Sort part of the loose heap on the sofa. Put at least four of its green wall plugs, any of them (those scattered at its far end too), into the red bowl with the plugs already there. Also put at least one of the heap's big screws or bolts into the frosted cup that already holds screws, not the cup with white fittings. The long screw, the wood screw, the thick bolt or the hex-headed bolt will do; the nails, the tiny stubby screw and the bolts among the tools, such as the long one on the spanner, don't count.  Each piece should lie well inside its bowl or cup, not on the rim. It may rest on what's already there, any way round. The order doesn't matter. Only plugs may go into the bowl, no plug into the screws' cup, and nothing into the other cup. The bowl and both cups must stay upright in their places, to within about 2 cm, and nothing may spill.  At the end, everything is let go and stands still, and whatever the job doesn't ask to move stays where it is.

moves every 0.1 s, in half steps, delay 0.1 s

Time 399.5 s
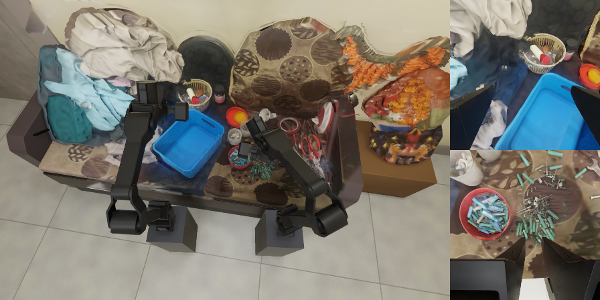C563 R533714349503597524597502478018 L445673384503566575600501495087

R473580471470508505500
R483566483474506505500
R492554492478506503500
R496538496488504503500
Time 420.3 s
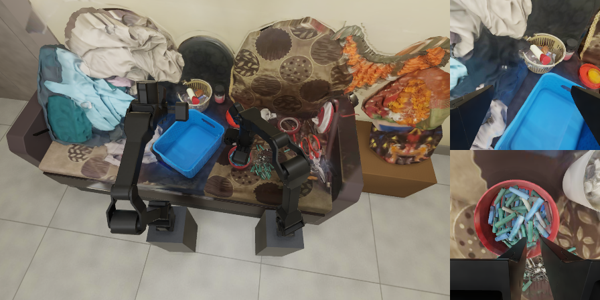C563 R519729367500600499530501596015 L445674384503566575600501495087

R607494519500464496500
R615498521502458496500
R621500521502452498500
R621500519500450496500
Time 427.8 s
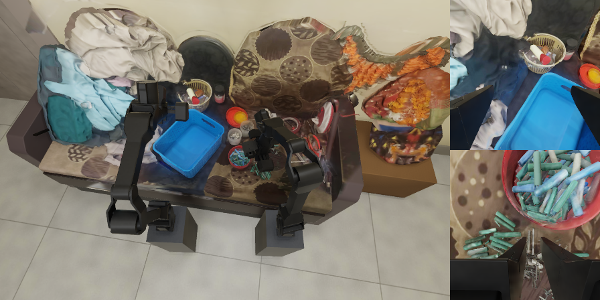C563 R530737361482598495480501598016 L445674384503566575600501495087

R494522498
R498516498
R498510498
R500504498500500500495
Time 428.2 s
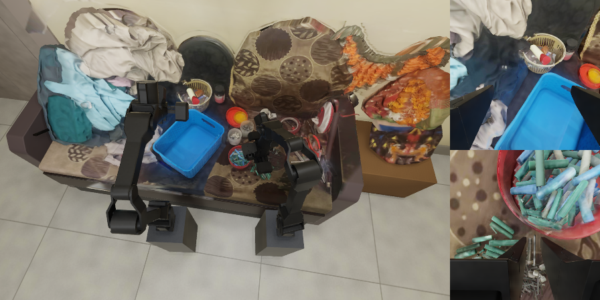C563 R529740361480598495480501598016 L445674384503566575600501495087

R500502498500500500495
R500502498498500500494
R500502498
R500502498500500500491
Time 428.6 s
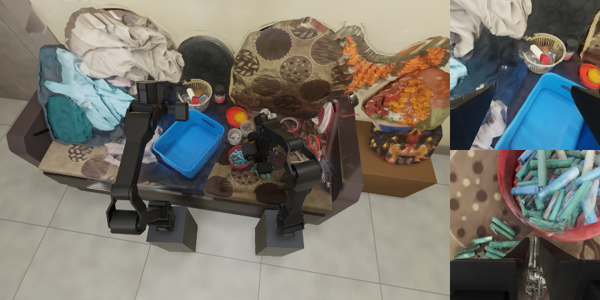C563 R529741361480598495479501598009 L445674384503566575600501495087

R500502498500500500492
R500502500500500500495
R502502498500500500495
R500502498500500500495
hold
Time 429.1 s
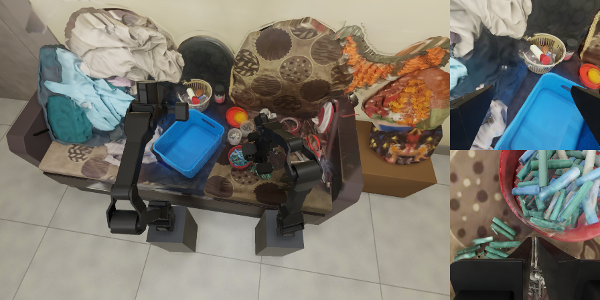C563 R529741361480598495479501598005 L445674384503566575600501495087

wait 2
R500498500
R500496500
R500486500
R500478500
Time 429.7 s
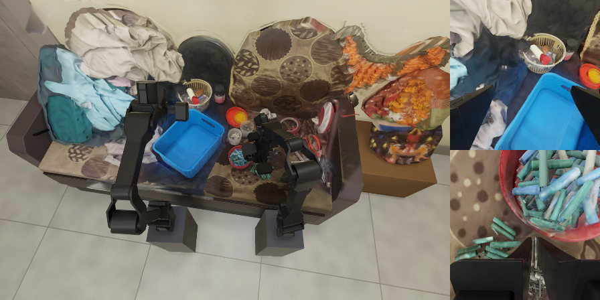C563 R529741360480598495479501598005 L445674384503566575600501495087

R500452502502506498495
R500430502502514498495
R493420532504524496495
R487422557504528492495
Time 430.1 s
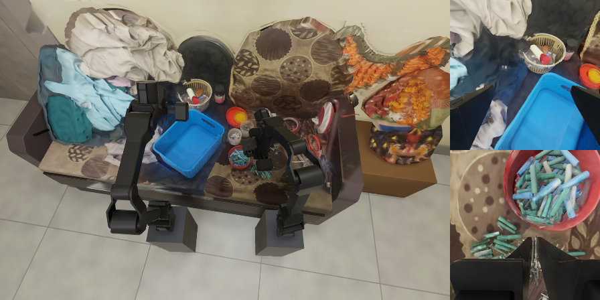C563 R529731361481598496486501599005 L445674384503566575600501495087

R480448587506532492495
R479476601506534490495
R477494605506536490495
R477494603506536490495
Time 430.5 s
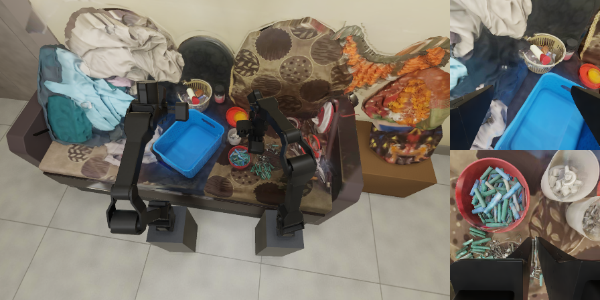C563 R525724379488599502508499600005 L445674384503566575600501495087

R478494593506532492495
R482494583504528494495
R485502563502520496495
R488506551502512496495
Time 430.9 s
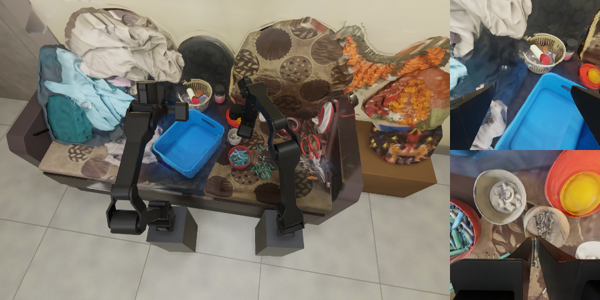C563 R521724396496600506529496596005 L445674384503566575600501495087

R493510530
R497510518
R500506506
hold
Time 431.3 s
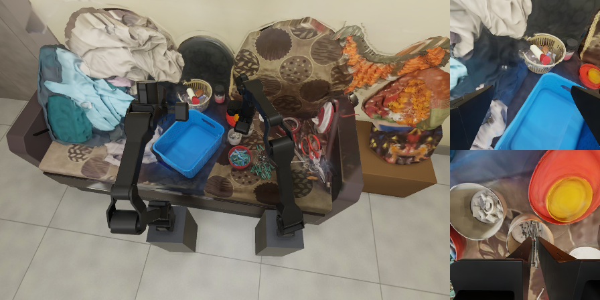C563 R520727401498600506532495595005 L445674384503566575600501495087

R500496502
R500496500
R500494502
hold
hold
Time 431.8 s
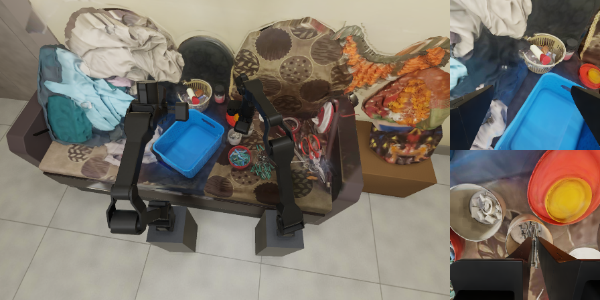C563 R520727402498600506532495595005 L445674384503566575600501495087

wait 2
R500510500
R498518500
R500524498
R500524500
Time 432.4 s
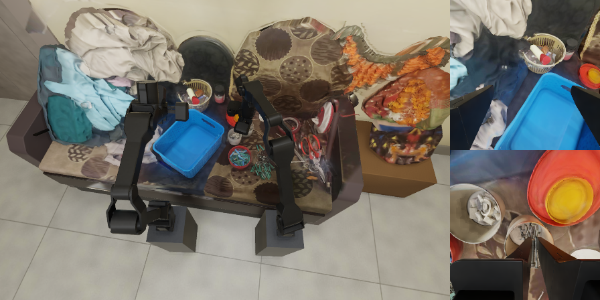C563 R520729402498600507532494595005 L445674384503566575600501495087

R500518498
R500510500
R500506500500500500514
R500506500500500500509
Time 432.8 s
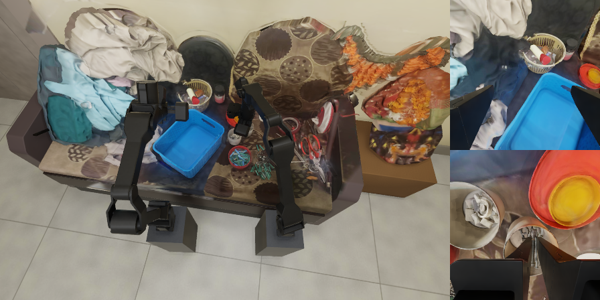C563 R520732402498600507532494595005 L445674384503566575600501495087

R500504500500500500508
R500502498500500500494
R500500500500500500505
hold
